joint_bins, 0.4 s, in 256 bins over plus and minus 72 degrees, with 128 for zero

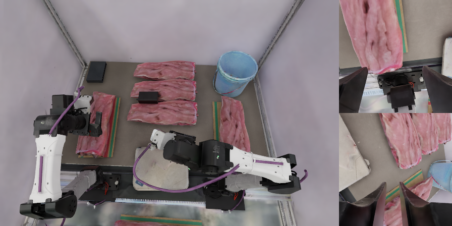R joints 83 69 81 -66 38 -9, 141 -75 288, 65 40 -65, 76 -33 56, 22. L joints 6 58 73 -78 6 10, 183 313 227, 45 -6 -89, -10 -100 2, 91. Camera -110 -48 968, 47 2 -88, 4 -100 0

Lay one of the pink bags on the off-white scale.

176 143 129 120 139 147 17 51 128 119 121 115 57 253
